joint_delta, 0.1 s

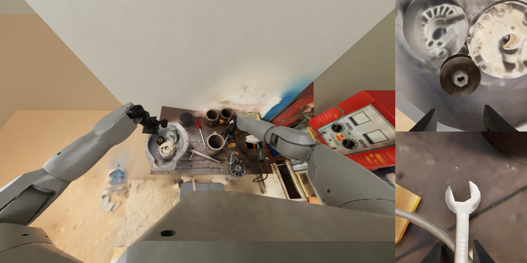R joints -50 -24 94 36 3 54 66, 515 -193 15, -51 27 -82, 47 88 0, 24. L joints 16 61 -34 -108 -17 30 78, 463 315 279, 0 -17 -99, -100 0 0, 35. Torso joints -99. Base. Camera 159 61 908, 44 0 -90, 0 -100 0

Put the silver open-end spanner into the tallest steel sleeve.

R500500501500498499500493 L500500500500500500500499 B500500500
